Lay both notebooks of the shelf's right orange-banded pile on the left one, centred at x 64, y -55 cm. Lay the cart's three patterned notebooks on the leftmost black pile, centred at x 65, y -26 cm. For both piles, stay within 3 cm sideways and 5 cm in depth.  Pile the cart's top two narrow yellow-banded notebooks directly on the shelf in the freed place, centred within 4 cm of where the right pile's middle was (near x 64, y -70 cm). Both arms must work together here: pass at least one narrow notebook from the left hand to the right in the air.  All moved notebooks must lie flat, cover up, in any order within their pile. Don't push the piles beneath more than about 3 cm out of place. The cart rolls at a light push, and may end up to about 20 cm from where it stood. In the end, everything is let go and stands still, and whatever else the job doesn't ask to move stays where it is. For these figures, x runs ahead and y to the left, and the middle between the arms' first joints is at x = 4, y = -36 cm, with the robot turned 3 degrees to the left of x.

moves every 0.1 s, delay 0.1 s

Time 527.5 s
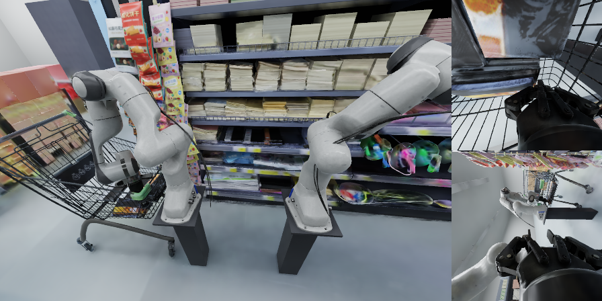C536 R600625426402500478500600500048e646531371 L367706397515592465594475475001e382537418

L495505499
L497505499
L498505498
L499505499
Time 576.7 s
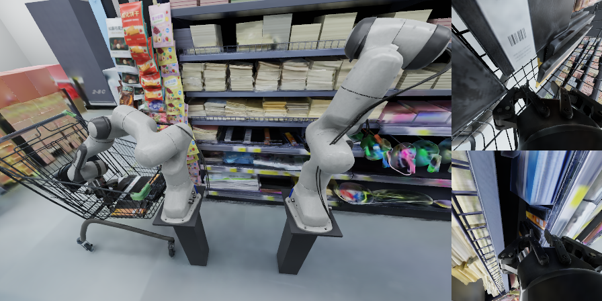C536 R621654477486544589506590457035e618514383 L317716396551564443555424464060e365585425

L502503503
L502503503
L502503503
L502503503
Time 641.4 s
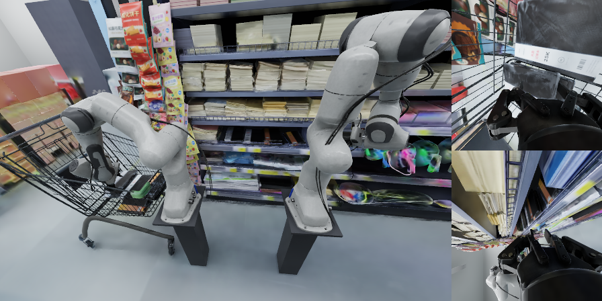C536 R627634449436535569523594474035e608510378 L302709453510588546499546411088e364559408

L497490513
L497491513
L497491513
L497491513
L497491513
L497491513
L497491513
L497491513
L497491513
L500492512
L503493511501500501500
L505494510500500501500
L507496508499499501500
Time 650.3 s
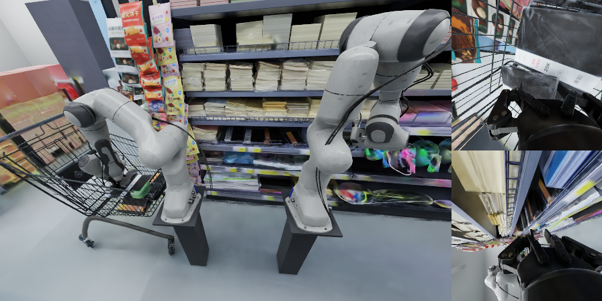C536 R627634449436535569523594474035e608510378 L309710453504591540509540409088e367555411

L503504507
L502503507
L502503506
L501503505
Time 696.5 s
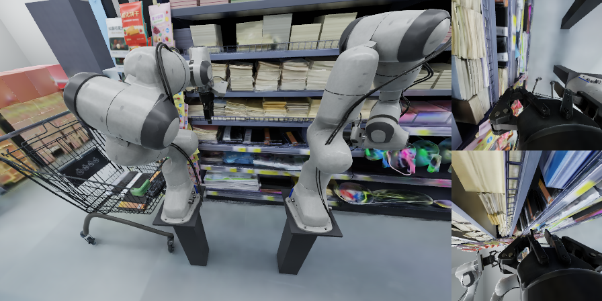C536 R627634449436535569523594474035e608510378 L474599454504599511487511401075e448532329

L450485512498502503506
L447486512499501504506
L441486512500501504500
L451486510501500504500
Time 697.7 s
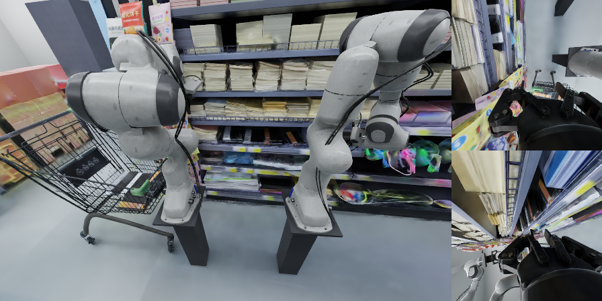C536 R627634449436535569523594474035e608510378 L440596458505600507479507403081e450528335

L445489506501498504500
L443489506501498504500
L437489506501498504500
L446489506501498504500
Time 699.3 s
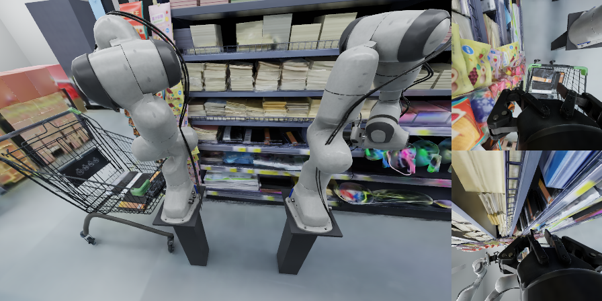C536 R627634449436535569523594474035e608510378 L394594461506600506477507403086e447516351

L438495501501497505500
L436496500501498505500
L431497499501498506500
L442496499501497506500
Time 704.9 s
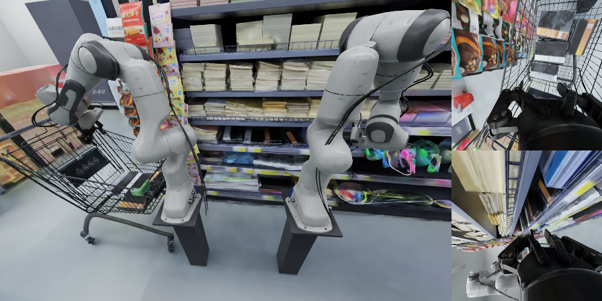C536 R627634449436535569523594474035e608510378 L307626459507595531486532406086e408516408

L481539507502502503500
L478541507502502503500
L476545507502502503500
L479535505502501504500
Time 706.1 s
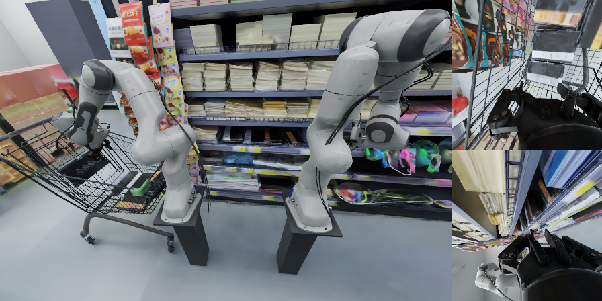C536 R627634449436535569523594474035e608510378 L300659463510594532485533407086e392532423

L485539499502502504500
L486541499502502504500
L487546498503502504500
L488551494502502503500
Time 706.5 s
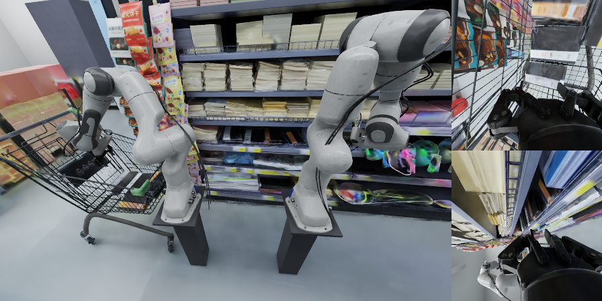C536 R627634449436535569523594474035e608510378 L300672463512594532484534407086e386540427

L487553491502501503500
L487553489503501503500
L486538492503501504500
L486537490503502504500
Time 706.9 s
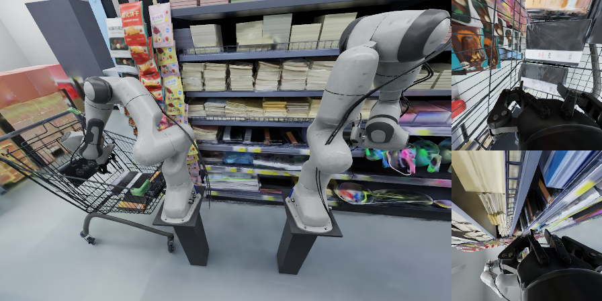C536 R627634449436535569523594474035e608510378 L299685461514593533484535408086e381547428

L486538489502502503500
L487544486503502503500
L488550485503502502500
L489553484503502502500
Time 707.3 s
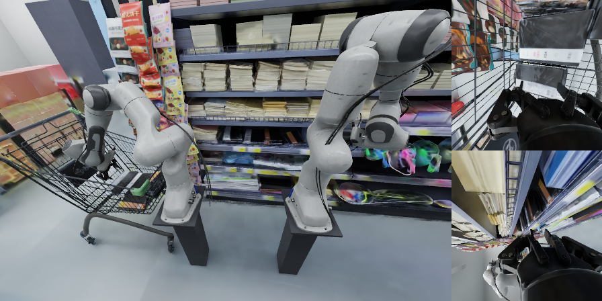C536 R627634449436535569523594474035e608510378 L298697457516593534484537408086e375556427

L488551485503502502500
L488546488503502502500
L489540490502503502500
L490528494502502503500
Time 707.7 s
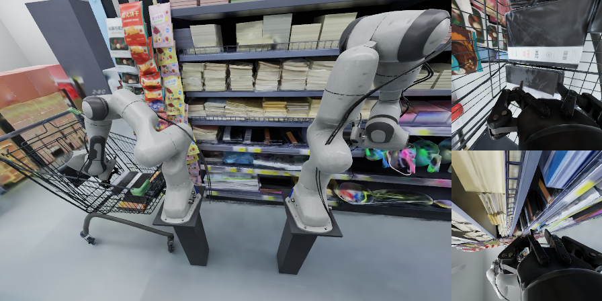C536 R627634449436535569523594474035e608510378 L298709453518592535484538409086e370564427

L491524497503502503500
L493521498503502502500
L493518498503502502500
L494517498503502502500
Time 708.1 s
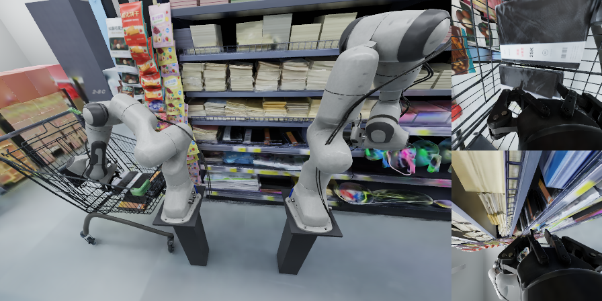C536 R627634449436535569523594474035e608510378 L297715453519592535483538409086e368569426

L495516499503501503500
L496512499503501503500
L496508501503501503500
L496505502503501503500
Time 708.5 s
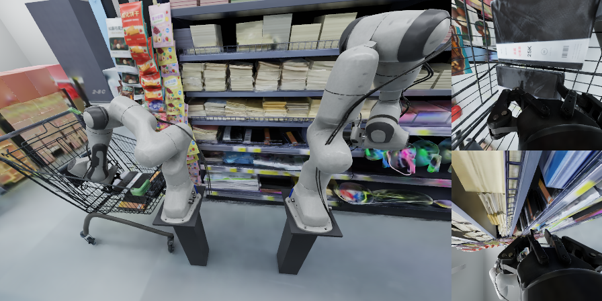C536 R627634449436535569523594474035e608510378 L298718453519592535483539409086e367572426

L495503503503501503500
L496502504503501503500
L496502503503501503500
L497503504503501503500
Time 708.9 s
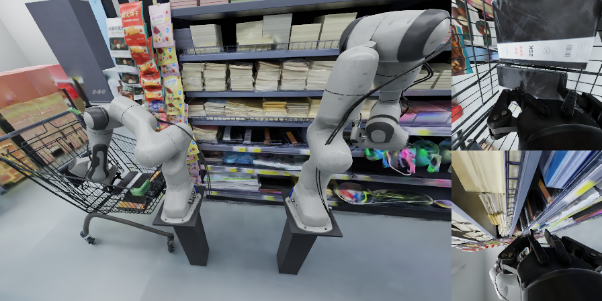C536 R627634449436535569523594474035e608510378 L297718454519591536483539410086e367572426

L497502506503501503500
L498502507504501503500
L498502506503501503500
L498503504503501503500
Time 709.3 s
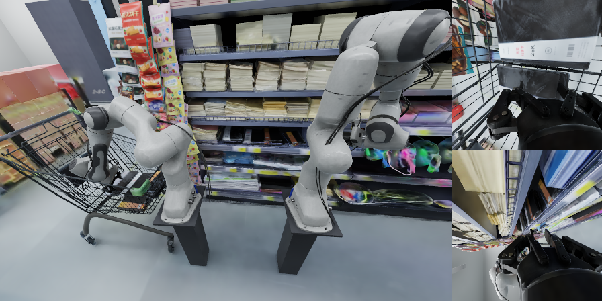C536 R627634449436535569523594474035e608510378 L297718455519591537483540410086e367572426

L498503502503501503500
L497503502503501503500
L497503502503501503500
L497503501503501503500
L498503500
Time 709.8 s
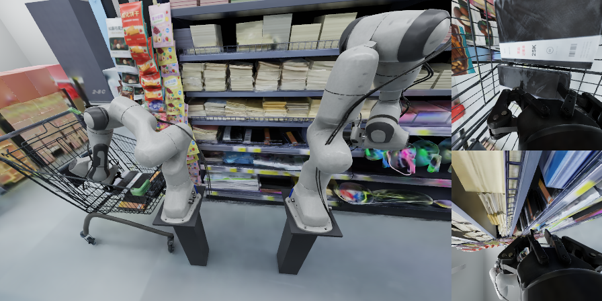C536 R627634449436535569523594474035e608510378 L297718456518591538482541411086e367573426

L498503499
L499502499
L499501499
L499501499
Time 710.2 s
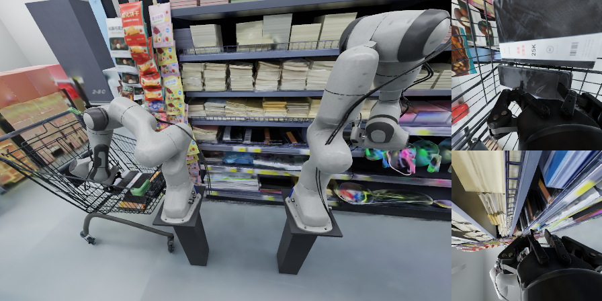C536 R627634449436535569523594474035e608510378 L297718456518590540481543412086e367573426

L499500498
L499500498
hold
hold
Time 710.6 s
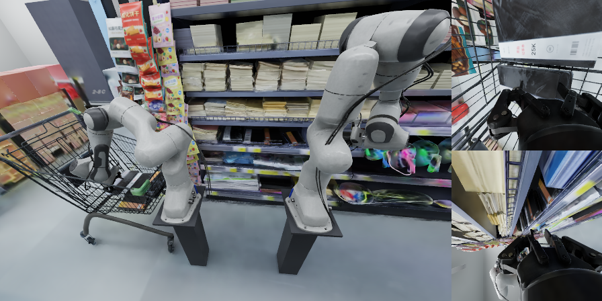C536 R627634449436535569523594474035e608510378 L297718456517590539481542411086e367573426

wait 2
L501500501
L501500503
L502500505
L502500506
L502499508
L503499509
L503499509
L503499509
L502499508
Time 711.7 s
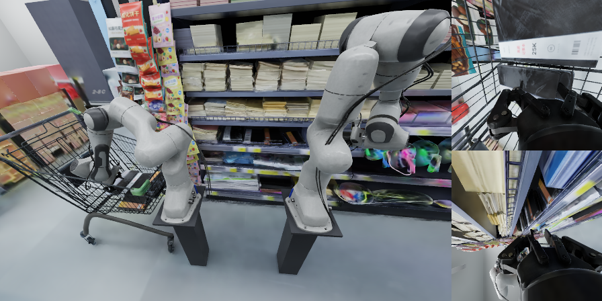C536 R627634449436535569523594474035e608510378 L297718457517590540481542411086e367573426

L502499507
L502499506
L501499504
L500499502
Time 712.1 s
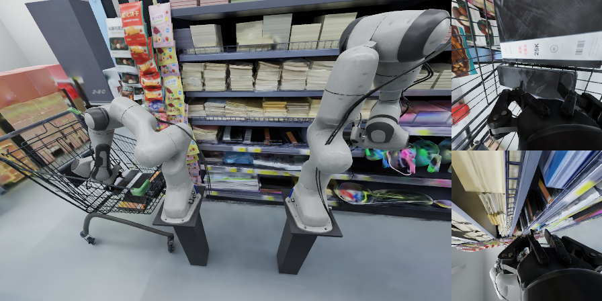C536 R627634449436535569523594474035e608510378 L298718459517590539480542412086e367573427

hold
hold
hold
hold
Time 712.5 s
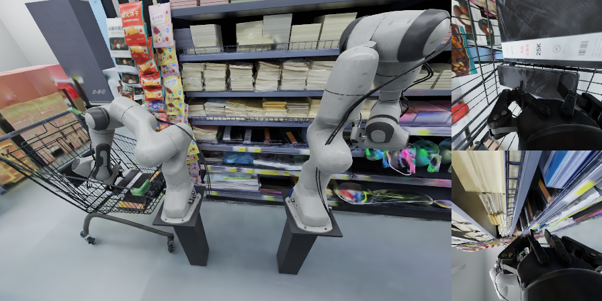C536 R627634449436535569523594474035e608510378 L298718459517590539481542411086e368573427

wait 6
L501500498
hold
hold
hold
hold
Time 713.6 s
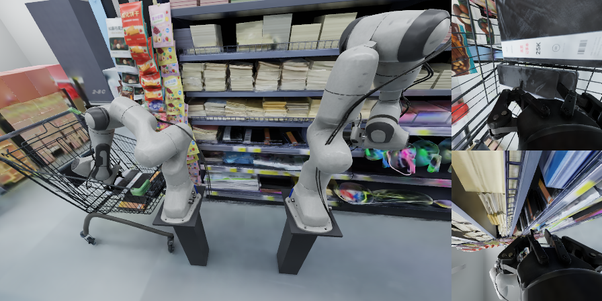C536 R627634449436535569523594474035e608510378 L297718459517590539481542411086e368573427

L502500501
L502500503501500499500
L503500504
L503500505
L502500506
L502500507
L502500507
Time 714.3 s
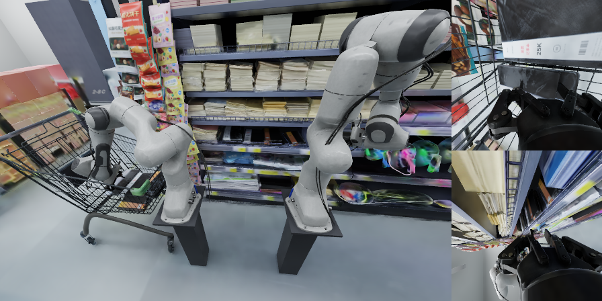C536 R627634449436535569523594474035e608510378 L298718460517590539481542411086e368573427

L502500507
L502500507
L502500506
L501500506
L500500504
L500500503
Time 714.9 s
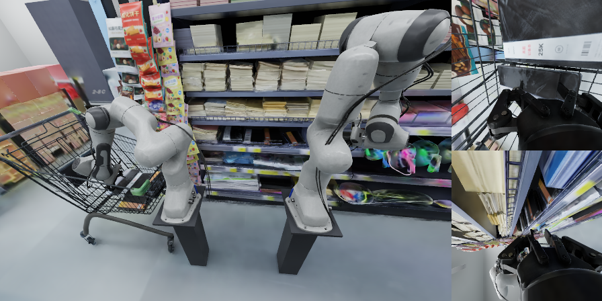C536 R627634449436535569523594474035e608510378 L298718461517590539481542411086e368573427

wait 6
L500500501
hold
L500500501
L500500502
L500498502
L500496502
L500494502
L500493503
L500490503
L499488503
L499485503
L499483503
L499481504
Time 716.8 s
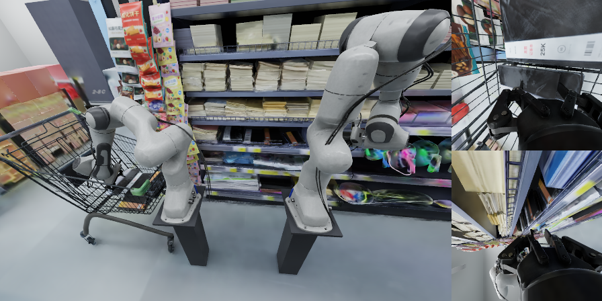C536 R627634449436535569523594474035e608510378 L298717462517590540482543411086e368573428

L501480503
L502480503
L504480503
L505480503
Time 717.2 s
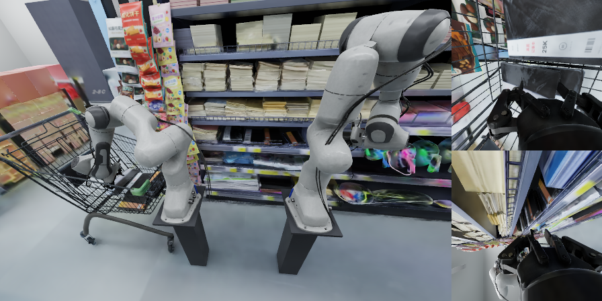C536 R627634449436535569523594474035e608510378 L296715462516590541482543412086e368571427

L506480502
L507480502
L508480502
L508480502
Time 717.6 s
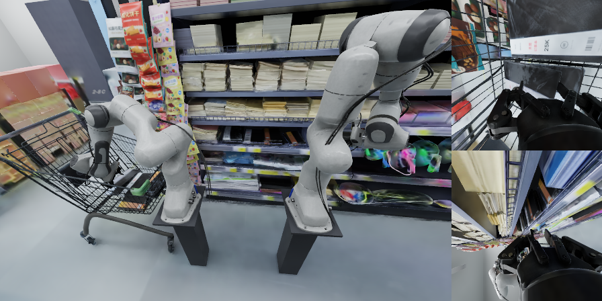C536 R627634449436535569523594474035e608510378 L295712463516590541482544412086e369570427

L509480502
L509481502
L510481502
L511481502499502498500
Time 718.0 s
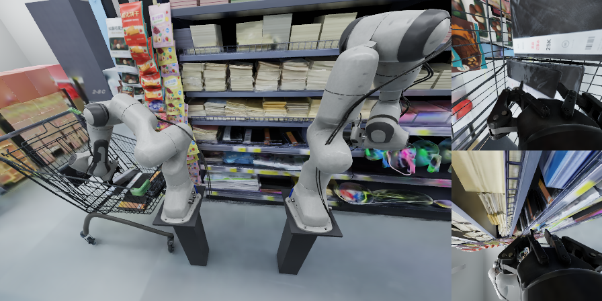C536 R627634449436535569523594474035e608510378 L295710463515590542482544412086e369568427

L511481502498502498500
L512481502498502498500
L512481503498502498500
L513484502498501497500
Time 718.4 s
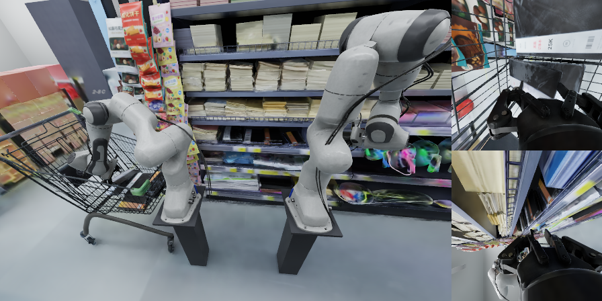C536 R627634449436535569523594474035e608510378 L294707464515589542482544412086e369567427

L513487501498501497500
L514489500498502497500
L513491500498502498500
L510492495497501499500
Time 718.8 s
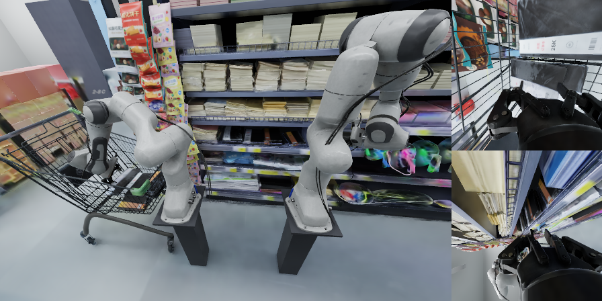C536 R627634449436535569523594474035e608510378 L296706466517589543482546413086e370565427

L508493492497501499500
L507493491497501499500
L504495492
L503497494
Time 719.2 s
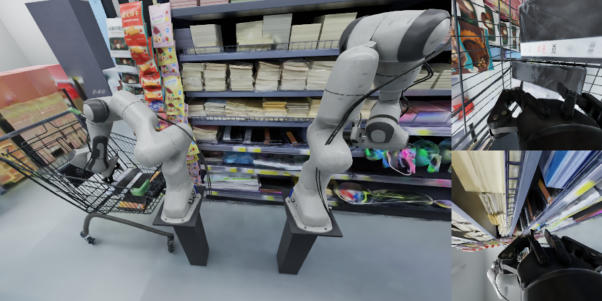C536 R627634449436535569523594474035e608510378 L297704465518589541482544412086e371564427

L502499497
hold
hold
L499502501
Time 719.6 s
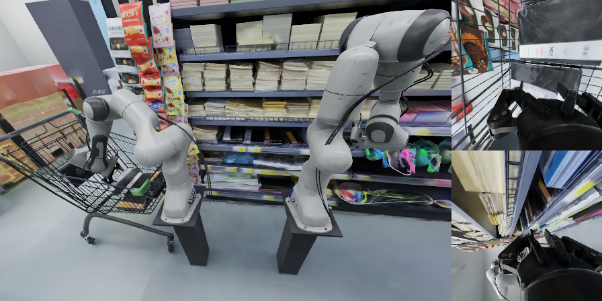C536 R627634449436535569523594474035e608510378 L298704464518590540482543412086e371563428

L498501501
L498501501
L498501501
L498501501
L498501501
L498501501
L496511496500501500500
L494520491500503500500
L493528488500503500500
L492533488501504501500
L492531491502504501500
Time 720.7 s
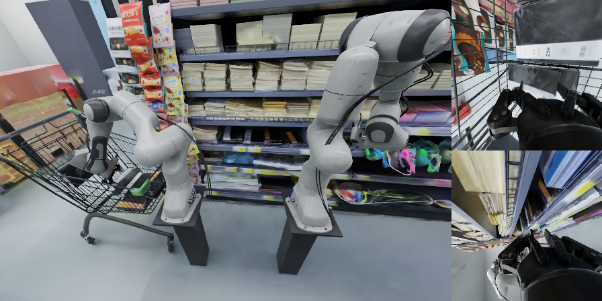C536 R627634449436535569523594474035e608510378 L298709461519590538481542411086e370566428

L492527495502504501500
L492522498503503501500
L493520500503503502500
L494517502503503502500
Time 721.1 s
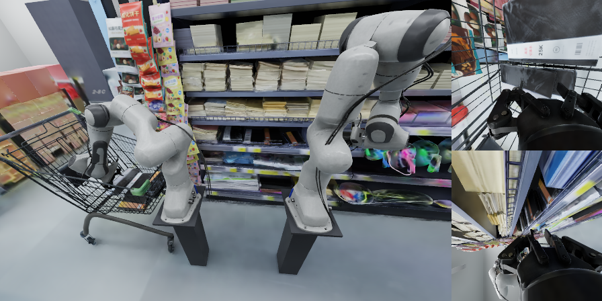C536 R627634449436535569523594474035e608510378 L297714459520590538480541411086e368571427

L495515503503502502500
L495513504503502502500
L495512505504502502500
L495510506504502502500
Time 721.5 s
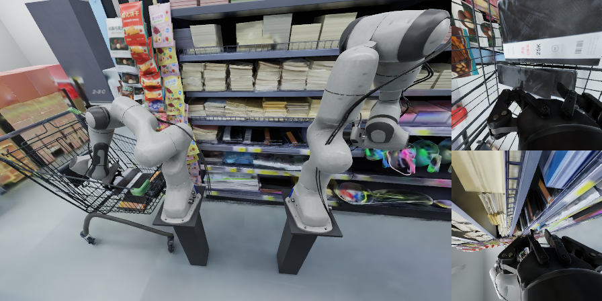C536 R627634449436535569523594474035e608510378 L297717459520591537479541411086e368573428

L496508507504501502500
L496506508504501502500
L497505508504501502500
L496505508503501502500
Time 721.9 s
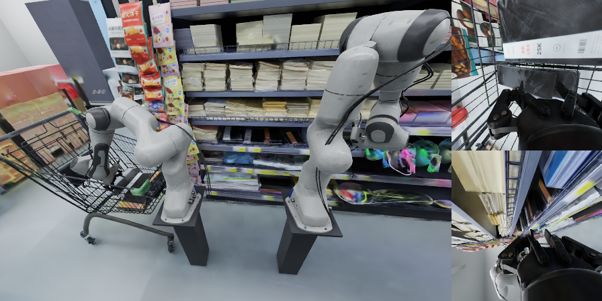C536 R627634449436535569523594474035e608510378 L297717460521590537479541411086e368574428

L497505508503501502500
L497506508503501502500
L498506508503501502500
L497506507503500502500
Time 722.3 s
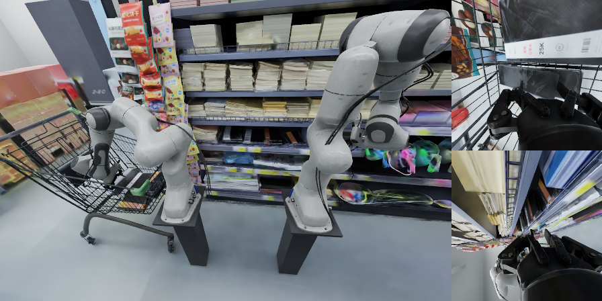C536 R627634449436535569523594474035e608510378 L298717462521590538479542412086e368574428

L497506506503500502500
L497506506503500502500
L497506506503500502500
L497506506503500502500
L497506506503500502500
L497506505502500502500
L496505505502500502500
L497504505
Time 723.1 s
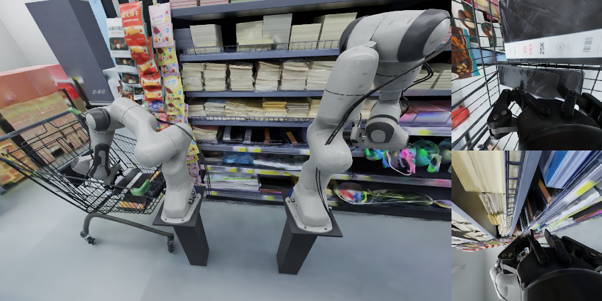C536 R627634449436535569523594474035e608510378 L297718462520590539478543412086e367575427

L498502505
L499501505
L499500504
L500499504
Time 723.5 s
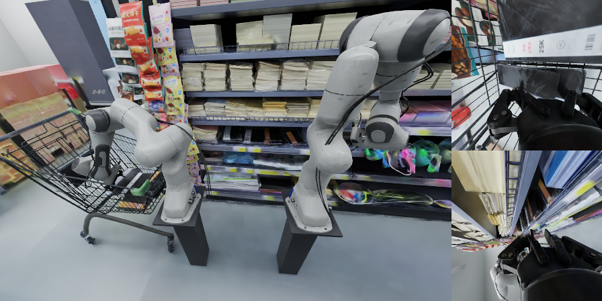C536 R627634449436535569523594474035e608510378 L297719462519590539478543412086e367575427

L500499504
L500499504
L500499504
L500499504
L500499504
L500499504
L500499504
L500499506
L500499507
L500499507
L500499507
L500499507
L500499507
L500499507
L500499507
L500499507
L500499507
L500499507
L500499507
L500499507
L500499507
L500499507
L501498507
L501496507
L501495507
L501494507
L500491507
L500489507
L500487507
L500485508
L500483508
L500480508
L499478508
L499476508
L499474508
L500473508
L501473508
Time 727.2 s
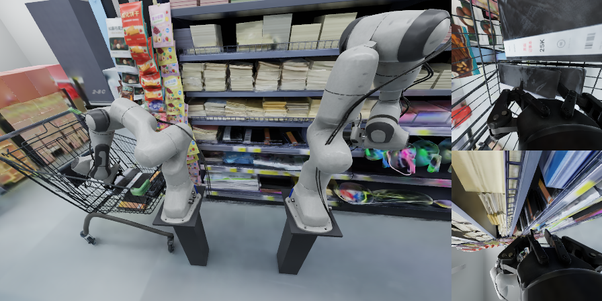C536 R627634449436535569523594474035e608510378 L296717463519590540478543413086e367575427

L503474507
L504477506
L506479505
L507481505
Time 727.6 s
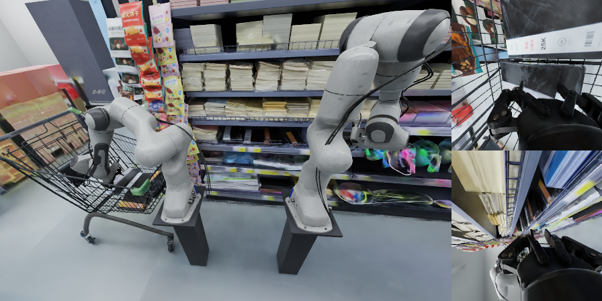C536 R627634449436535569523594474035e608510378 L295715465518590541477544413086e368573427

L507484500
L507487493498499498500
L506490489498499497500
L507491489498499497500
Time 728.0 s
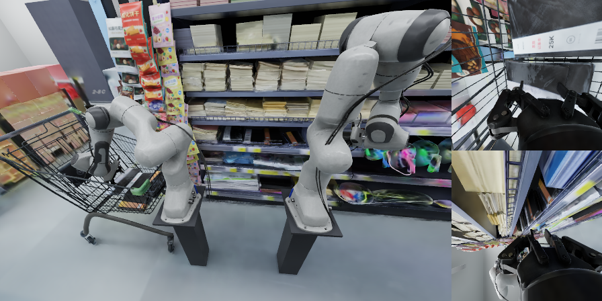C536 R627634449436535569523594474035e608510378 L295713467518589542476545414086e368572427

L507492490498499497500
L506494493
L504497497
L503500499
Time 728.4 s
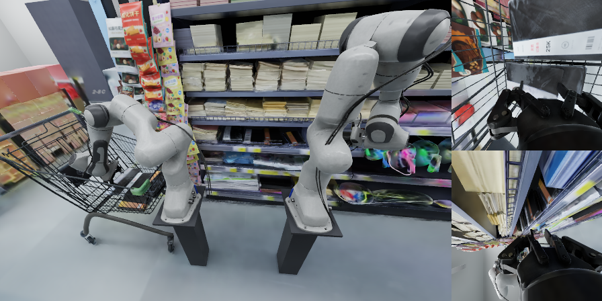C536 R627634449436535569523594474035e608510378 L296710464519589541479545413086e369570427

L501502500
L500502500
L499502499
L498502499
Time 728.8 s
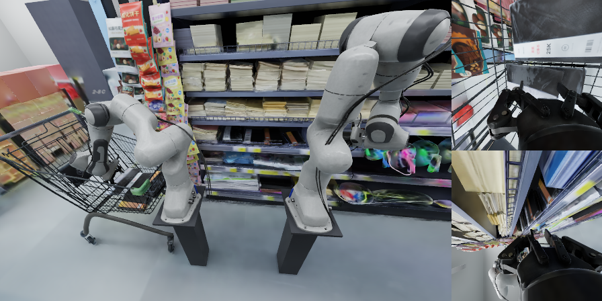C536 R627634449436535569523594474035e608510378 L297710465520589540478544413086e369569428

L498501499
L498501500
L498501500
L498501501
L498501501
L497506496
L496510491
L496514489500501500500
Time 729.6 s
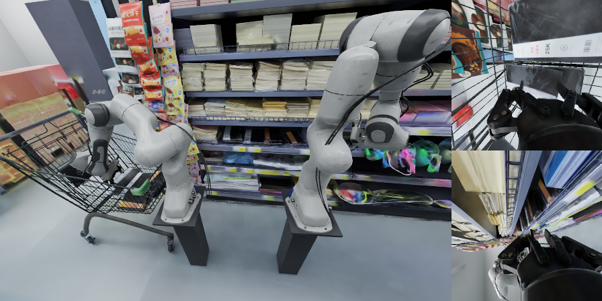C536 R627634449436535569523594474035e608510378 L297711464520590540478543413086e369570427

L496517489
L495519492
L495519495
L495517499502502502500
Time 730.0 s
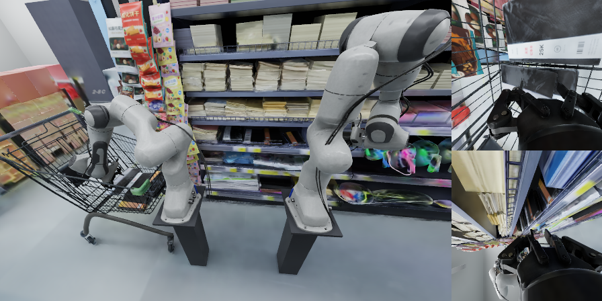C536 R627634449436535569523594474035e608510378 L297715460521590538479542412086e368572427

L495514501502502502500
L495512503502502502500
L495510504503502502500
L495509505503502502500
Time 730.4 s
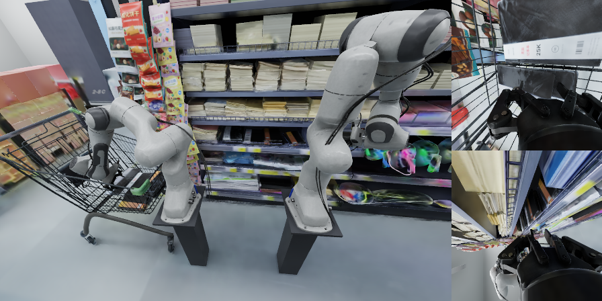C536 R627634449436535569523594474035e608510378 L297717460521590538479542412086e368574427

L496507507503502502500
L496506508503501502500
L497505509503501502500
L497505509503501502500
